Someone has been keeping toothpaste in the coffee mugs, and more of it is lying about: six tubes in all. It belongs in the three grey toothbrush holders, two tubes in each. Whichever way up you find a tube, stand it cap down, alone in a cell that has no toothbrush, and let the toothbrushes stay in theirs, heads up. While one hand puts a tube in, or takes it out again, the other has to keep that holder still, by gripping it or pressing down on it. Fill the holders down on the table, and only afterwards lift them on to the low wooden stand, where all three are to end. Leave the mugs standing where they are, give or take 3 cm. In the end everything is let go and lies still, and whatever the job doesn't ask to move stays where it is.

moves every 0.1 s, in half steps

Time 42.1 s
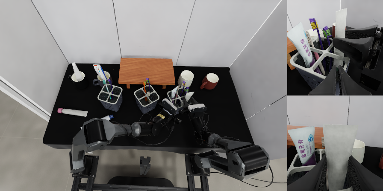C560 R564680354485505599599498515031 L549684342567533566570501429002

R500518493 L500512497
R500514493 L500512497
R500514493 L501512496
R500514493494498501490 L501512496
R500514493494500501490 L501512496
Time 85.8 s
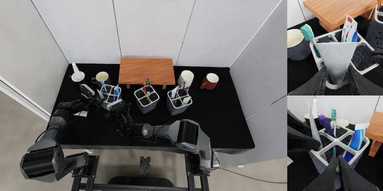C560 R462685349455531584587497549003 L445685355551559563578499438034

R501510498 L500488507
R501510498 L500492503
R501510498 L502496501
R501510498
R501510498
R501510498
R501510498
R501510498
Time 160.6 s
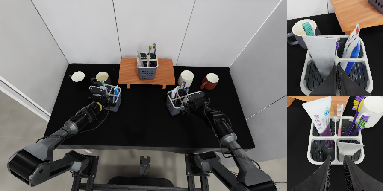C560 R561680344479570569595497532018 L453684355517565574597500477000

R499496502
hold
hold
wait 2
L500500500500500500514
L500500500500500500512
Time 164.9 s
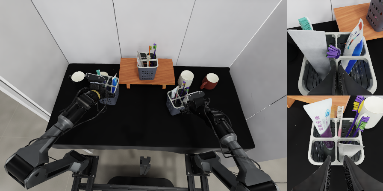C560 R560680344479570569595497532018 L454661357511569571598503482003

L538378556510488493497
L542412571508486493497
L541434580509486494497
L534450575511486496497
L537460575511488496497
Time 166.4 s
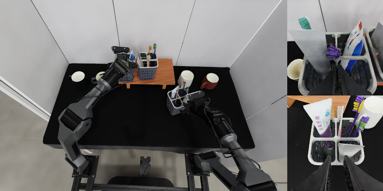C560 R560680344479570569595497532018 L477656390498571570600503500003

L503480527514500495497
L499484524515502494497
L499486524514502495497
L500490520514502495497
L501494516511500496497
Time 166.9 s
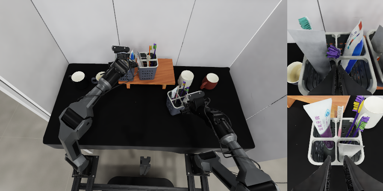C560 R560680344479570569595497532018 L477657392499569572600502499003

L500498513510500497497
L499502512508500496497
L499506512507502498497
L500508510507502498497
L500508510507502498497
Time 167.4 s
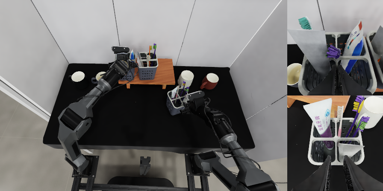C560 R560680344479570569595497532018 L477657393500568574600501499003

L501506508
L500506507
L500504507
L500504507
L500504507
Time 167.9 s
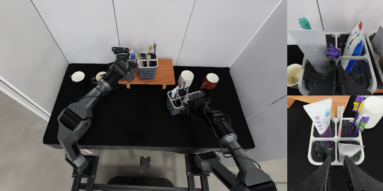C560 R560680344479570569595497532018 L477657393500567574600501499003

L500504507
L499504504
hold
hold
hold
R493512510 L499500502500498500517
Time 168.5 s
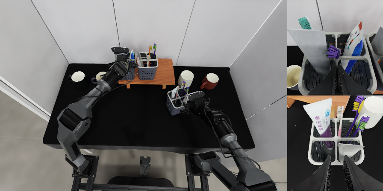C560 R560680344479570568595497532018 L477657394501566575600500499005

R484524518 L499496502500498500517
R483528527 L499492502499498502512
R489528529 L498488499
R494530528 L498470479
R495530524 L497454460
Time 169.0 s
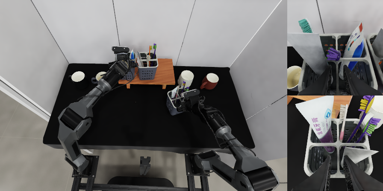C560 R558686350479571567595497532018 L477657394500566575600501499019

R496526519 L496438442
R496522512 L500420430
R498516506 L499434444
R498514503 L496444442500502497500
R498514503 L489452437
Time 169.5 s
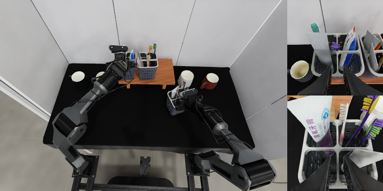C560 R557688352479571568595497532018 L476647385500566575600501500019

R499512502 L479460427497506498481
R501510498 L468466422494508498481
R501508498500500500495 L456480425494512498494
R502508497500500500495 L448490429494514498500
R502506497500502500494 L439502435497514498500
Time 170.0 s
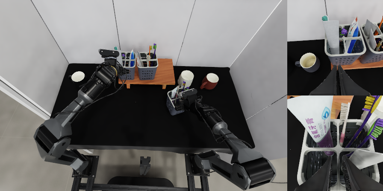C560 R557689353479571568594497533014 L468642371505567574600501493000

R501506498 L433506443501514496500
R501504498 L442506450504514495500
L444510451506514495500
L445516450508514496500
L445518450508512496500
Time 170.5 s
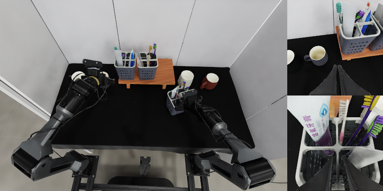C560 R557690352480571568595497531012 L453647362510566575599501486000

R500500500502500501488 L453518453508510496500
R500500500502500501488 L464514458508508496500
L472512464508508496500
L479508472508506496500
L488502479507506498500
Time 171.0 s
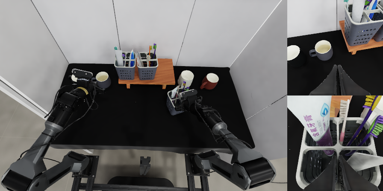C560 R557690352480570568595497532003 L445652355514563577598501482000

L493498482505504496500
L495498484505504496500
L495498484505502496500
L496498482505502496500
L495498484505502496500
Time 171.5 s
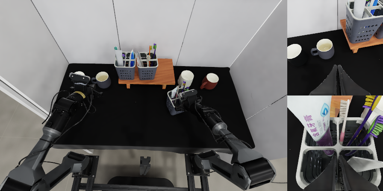C560 R557690352479570568595497532003 L442654352514561578598502481000

L495498484505502496500
L498496486505504496500
L503492490
L505490494
L506488495
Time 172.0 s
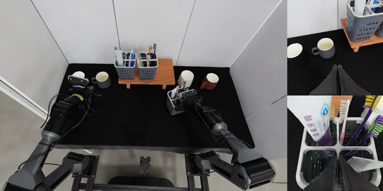C560 R557690352479570568595497532003 L441655351515560579598503480000

L506490495
L506490495
L505492496
L504494498
L503496500
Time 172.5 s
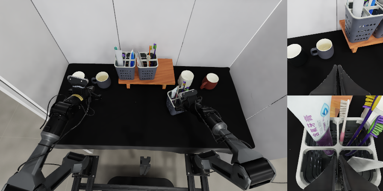C560 R557690352479570568595497532003 L441654350516559579598501479000

hold
hold
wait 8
R500484500 L498500499497498500540
R500468500 L498500499497498500540
R500440500 L498502499499500502540
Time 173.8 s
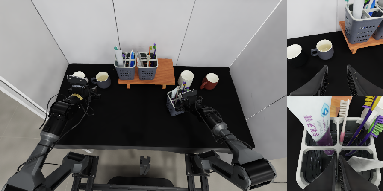C560 R557689351479572566595498532003 L441653350516559579598500480038

R499412504 L500506500499500502528
R499418512507500500498 L500506500499500502515
R495406521512504501498 L500504500499500502505
R489398524512508501498 L501504498
R489394524510508503498 L501504498
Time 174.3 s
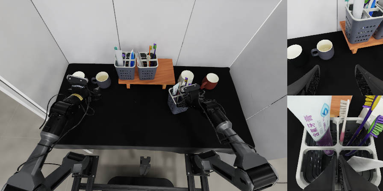C560 R557678352482574565595498530003 L441653350516559579598501480059

R487390528510512503498 L500504500
R483390530510514503498 L500504500
R483400530509516502498
R477404538509520502498
R469408545509522502498
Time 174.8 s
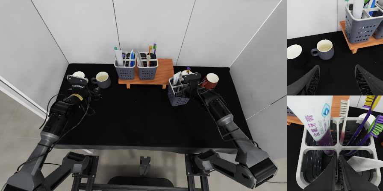C560 R553662356489573567598497520003 L441653350516559579598501480059

R469416545509520502498
R464428555509522502498
R457438565509524502498
R459448562509522502498
R460458567510520503498
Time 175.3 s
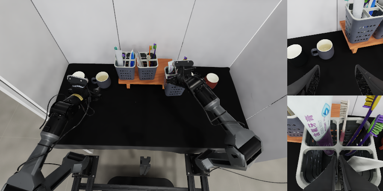C560 R546654367500573568600496505003 L441653350516559579598501480059

R462466571510518503498
R471472580510514503498
R481476583509508502498
R493476584510504500498
R503478584510502500498
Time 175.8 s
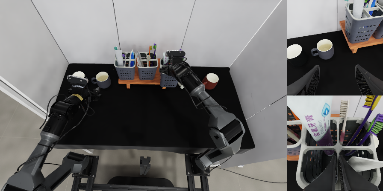C560 R541655382505573568600496497003 L441653350516559579598501480059

R502480574510500500498
R500480567510498503498
R497482558510498503498
R495482551512496504498
R494476538513496502498
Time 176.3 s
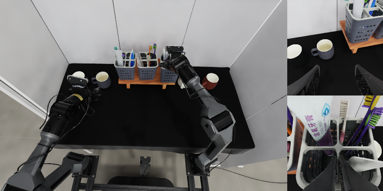C560 R542659392506574567600495497003 L441653350516559579598501480059

R496478529513496502498
R495482524513498502498
R496482519513498502498
R495486516510498503498
R498492513509498502498
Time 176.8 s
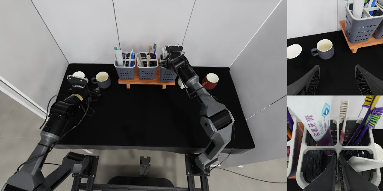C560 R541660394504573568600496498003 L441653350516559579598501480059

R499492512509500502498
R500498510509500502498
R498502509507500500498
R500504507
R500502507
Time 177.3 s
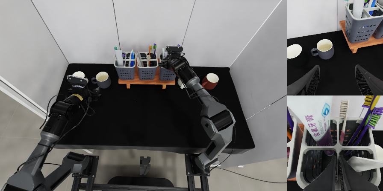C560 R541660395503571570600497498003 L441653350516559579598501480059

R500502507
R500502507
R500502507
R501500506
R499500504
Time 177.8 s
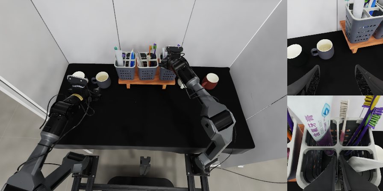C560 R541660395503571571600497498003 L441653350516559579598501480059

R499500504
R499500504
hold
hold
hold
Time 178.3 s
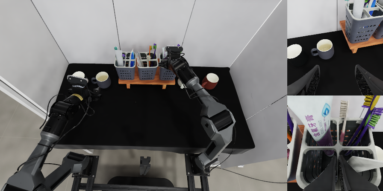C560 R541660396504570571600497498003 L441653350516559579598501480059

hold
R500498500500500500517
R500494500500500500517
R500490500500500500512
R501486496
R502466477
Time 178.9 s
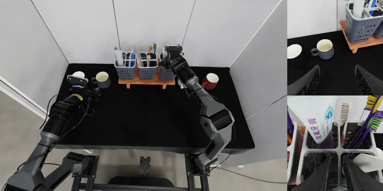C560 R541660397504569572600497498018 L441653350516559579598501480059

R504450458
R504424434
R503402415
R501410404
R501430398500498503500
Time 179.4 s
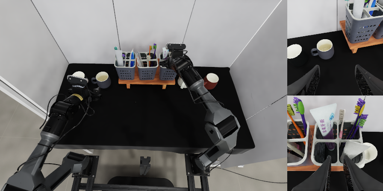C560 R540647385504569572600496499018 L441653350516559579598501480059

R501452404500498503500
R504482411499500504511
R507502420498502503512
R510510430496504502506
R508508442
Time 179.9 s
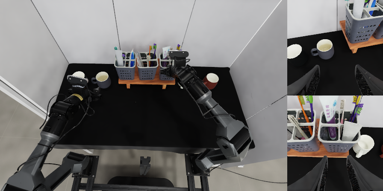C560 R539644371502568573600497500029 L441653350516559579598501480059

R508504456
R509502462
R510502463
R512504464494504501500
R511504466494504501500
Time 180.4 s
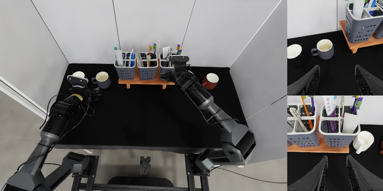C560 R539645366502568573600497500029 L441653350516559579598501480059

R512504467494504501500
R512504467494504501500
R512504467
R512502474
R511500478
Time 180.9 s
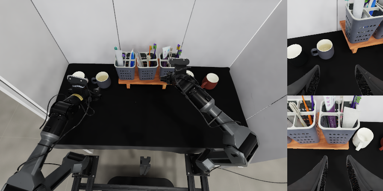C560 R539646363503569573600497499029 L441653350516559579598501480059

R510498483
R510498483
R510498483
R512498484
R510500487
R504502491
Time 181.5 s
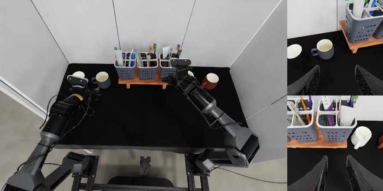C560 R541645362504569572600497498029 L441653350516559579598501480059

R501502496
hold
hold
hold
hold
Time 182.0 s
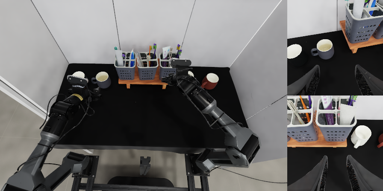C560 R541645361504570572600497498029 L441653350516559579598501480059

hold
hold
hold
hold
hold
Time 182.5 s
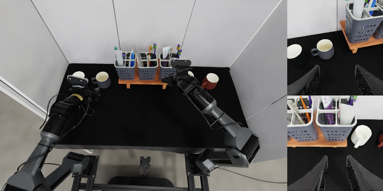C560 R541645361504570572600497498029 L441653350516559579598501480059

hold
hold
hold
hold
hold
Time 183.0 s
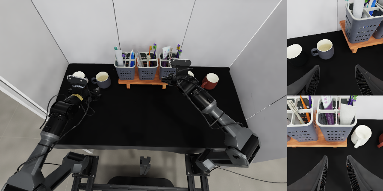C560 R541645361504570572600497498029 L441653350516559579598501480059

done
